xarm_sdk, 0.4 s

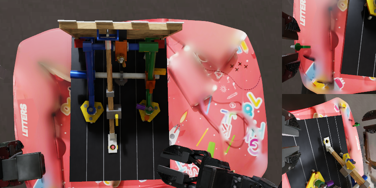R 236 -113 74, 20 72 -67, 97 -26 0, 22. L 245 247 66, 3 -12 -99, -99 -12 -1, 28. Camera 301 7 858, 14 -8 -99, -1 -100 8
right.set_servo_cartesian([236.0, -113.4, 74.1, 179.8, -48.2, 75.0])
right.set_gripper_position(226)
left.set_servo_cartesian([245.3, 247.0, 65.9, -179.2, -7.2, -83.3])
left.set_gripper_position(288)

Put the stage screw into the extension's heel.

right.set_gripper_position(229)
left.set_servo_cartesian([245.1, 242.3, 41.0, -179.4, -7.2, -83.3])
left.set_gripper_position(300)
